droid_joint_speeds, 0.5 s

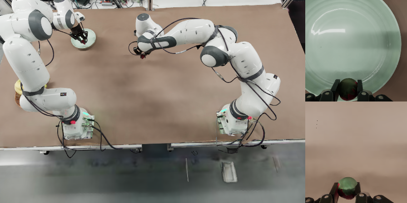R joints 48 49 4 -74 1 126 49, 450 74 62, -5 5 -100, 3 -100 -5, 25. L joints 4 28 -3 -113 1 141 -1, 604 541 59, -2 -1 -100, 3 -100 1, 27. Camera -312 24 1131, 35 -1 -94, -3 -100 0

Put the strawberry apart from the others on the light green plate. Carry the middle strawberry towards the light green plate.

[0.00, 0.10, 0.00, 0.05, 0.00, 0.04, -0.01, 1.00, 0.00, 0.10, 0.00, 0.03, 0.00, 0.07, 0.03, 1.00]
